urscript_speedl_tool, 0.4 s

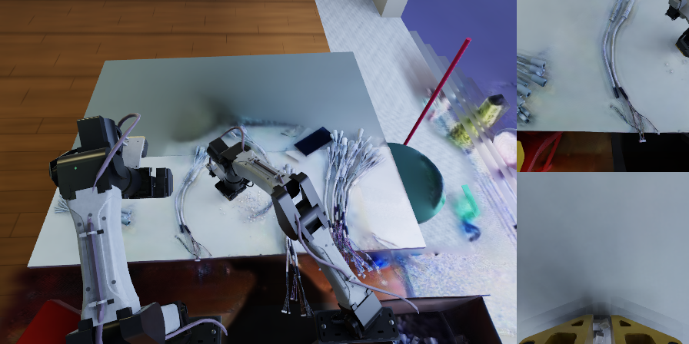R -93 895 527, -11 99 11, 71 0 71, 8. L -270 591 371, -3 89 46, 100 1 6, 94. Camera 908, -1 82 57, 100 1 0

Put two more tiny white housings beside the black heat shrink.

speedl(in_tool([-0.070, 0.031, -0.111, -0.01, -0.06, 0.15]), a=5) # right
rq_move(242) # right
speedl(in_tool([0.000, 0.000, 0.000, 0.00, 0.00, 0.00]), a=5) # left
rq_move(0) # left
